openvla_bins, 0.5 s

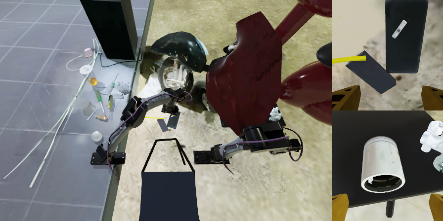R 590 100 861, 16 -58 80, 99 13 -10, 78. L 28 19 1014, 1 44 90, 96 26 -14, 59. Camera 896, 1 -46 -89

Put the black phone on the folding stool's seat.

128 128 128 128 128 128 215 143 139 152 128 127 127 254
